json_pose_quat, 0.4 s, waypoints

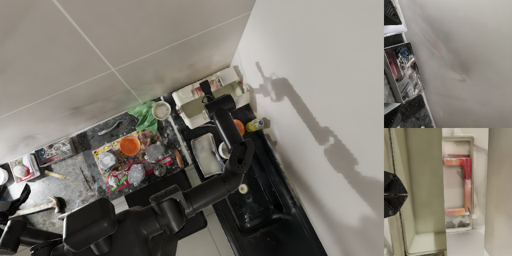R 389 -617 179, 24 -24 -94, -3 -97 23, 0. L 375 452 292, 77 -27 -58, -34 -94 -1, 103. Camera 134 -370 1490, 13 -5 -99, -39 -92 0
{"right": {"position": [0.389, -0.617, 0.179], "rotation": [0.119, 0.985, -0.003, 0.122], "gripper": 0.000}, "left": {"position": [0.375, 0.452, 0.292], "rotation": [0.076, 0.876, -0.156, 0.451], "gripper": 0.103}}

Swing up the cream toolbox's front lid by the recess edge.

{"right": {"position": [0.331, -0.624, 0.171], "rotation": [0.125, 0.986, 0.001, 0.113]}}
